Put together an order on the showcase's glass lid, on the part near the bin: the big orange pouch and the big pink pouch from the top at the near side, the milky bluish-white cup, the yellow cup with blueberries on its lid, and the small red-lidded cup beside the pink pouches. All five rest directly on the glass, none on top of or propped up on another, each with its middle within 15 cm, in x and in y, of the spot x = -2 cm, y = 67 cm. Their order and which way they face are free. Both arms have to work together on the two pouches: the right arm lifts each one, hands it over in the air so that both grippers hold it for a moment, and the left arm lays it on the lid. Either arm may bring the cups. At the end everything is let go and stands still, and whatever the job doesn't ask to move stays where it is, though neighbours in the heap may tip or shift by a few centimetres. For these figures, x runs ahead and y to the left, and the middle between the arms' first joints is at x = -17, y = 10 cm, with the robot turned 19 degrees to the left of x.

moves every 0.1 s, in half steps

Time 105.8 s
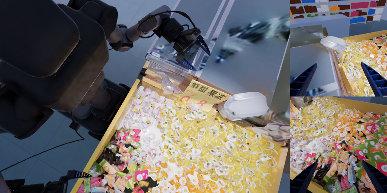C574 R443681200580560496494500400102e346635254 L568650337571525434432501427102e469674389

R512530519501500511494
R527560538501500520494
R538578559502498526488
R541586564501498529491
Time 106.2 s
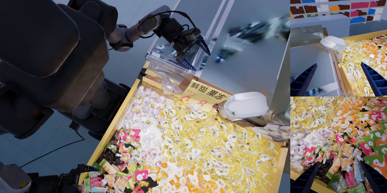C574 R447695207569572494491500400091e347635250 L568650337571525434432501427102e469674389

R549590571502496530486
R553594576505496531490
R554596578504496529486
R556596577502496530490
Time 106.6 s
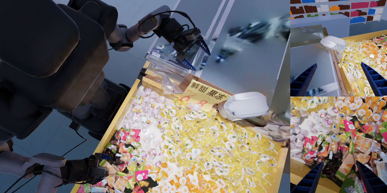C574 R455716220548587495490499400072e359646240 L568650337571525434432501427102e469674389

R557598574504496529486
R560596570504496525490
R557596561503498519493
R554594555503500514500e586548500
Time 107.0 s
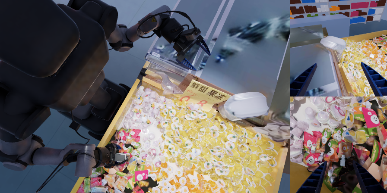C574 R466736232533594496491499400059e378662239 L568650337571525434432501427102e469674389

R545584542502500508500e566530501
R543574530
R523544517
R506514508
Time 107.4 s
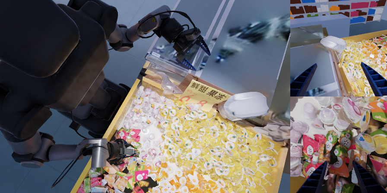C574 R472748237531595497492499400059e388667240 L568650337571525434432501427102e469674389

hold
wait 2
R506520499
R512538498
R511542499
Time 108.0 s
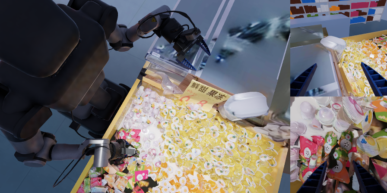C574 R474753237531595497492499400059e390668241 L568650337571525434432501427102e469674389

R511538499
R509534500
R509530500
R506526499
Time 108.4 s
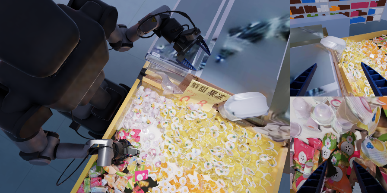C574 R476759237531595497492499400059e393669242 L568650337571525434432501427102e469674389

R506524499
R506520499
R504518500
R502512499501500502460
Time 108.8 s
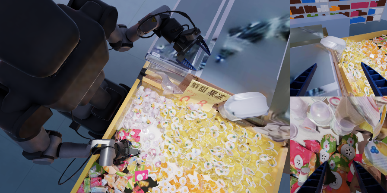C574 R477763237531595497492500400051e396670243 L568650337571525434432501427102e469674389

R498506501501500502460
R498502496498500501460
R495502496498500501460
R495502494498500501460
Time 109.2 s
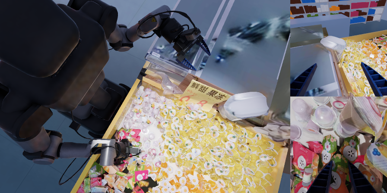C574 R479762238532595498492500400031e396670243 L568650337571525434432501427102e469674389

R500500500500500500468
R500500500500500500472
R500500500500500500473
R495504498500500500475
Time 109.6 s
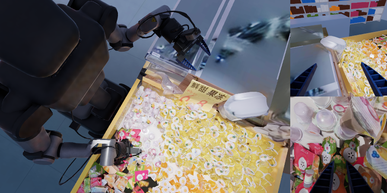C574 R480761238533594498493500400025e396670243 L568650337571525434432501427102e469674389

R495504498501500502476
R490506498499500503477
R488508499499500503478
R487508498499502503479
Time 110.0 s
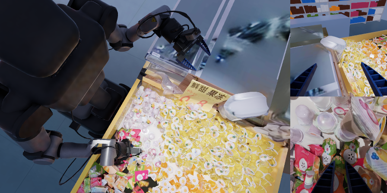C574 R481761238534594498493500400021e396670243 L568650337571525434432501427102e469674389

R487508498500502504480
R487508500500500504480
R487508500
R486508499
R486508499
R487502500
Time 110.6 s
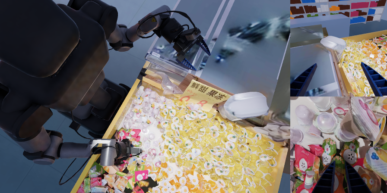C574 R481760238534594498493500400019e396670243 L568650337571525434432501427102e469674389

R488494502
R487488500500502504482
R484486495499502503486
R484482490497500504490
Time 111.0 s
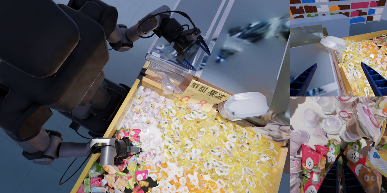C574 R481757240534594499493502400006e395670243 L568650337571525434432501427102e469674389

R485478488497500504495
R495472494
R502468499
R502466499
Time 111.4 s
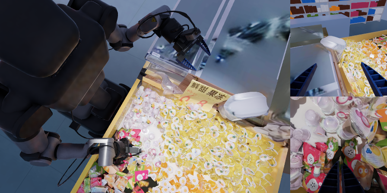C574 R479751239532595498493501400004e394669241 L568650337571525434432501427102e469674389

R500466500
R499480498
R499494498
R498498496
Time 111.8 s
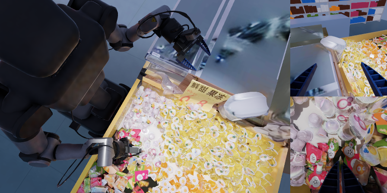C574 R480748239533595498493501400004e394669241 L568650337571525434432501427102e469674389

hold
hold
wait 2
R507472505509506500497
R515444512520510499497
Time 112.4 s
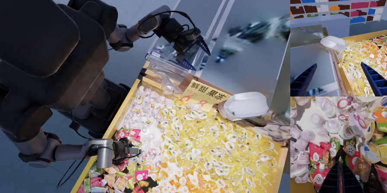C574 R480744241532595503490506401003e394668239 L568650337571525434432501427102e469674390

R533424512525510496497 L496502497501502497500
R539420514527512495497 L494502492503504494500e488494524
R553414519533516494497e533478451 L484506482506512486495e475492529
R560414527540518495497e540474447 L475512475509518479495
